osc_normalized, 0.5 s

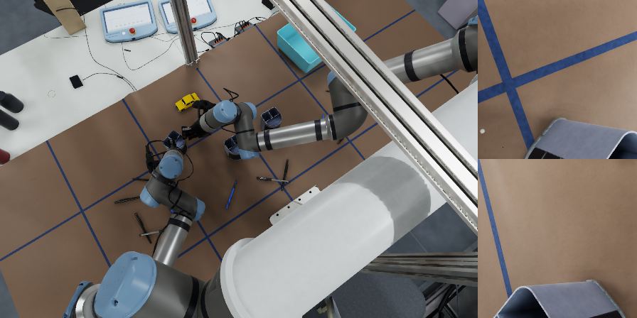R 597 234 117, 32 50 -81, -31 -75 -59, 25. L 565 314 120, 48 -14 -87, 79 -35 50, 26. Camera 61 329 1361, 25 -17 -95, -56 -83 0

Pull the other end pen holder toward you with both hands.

[0.019, 0.023, -0.038, 0.000, 0.000, 0.000, 0.41, 0.024, -0.004, -0.036, 0.000, 0.000, 0.000, 0.41]
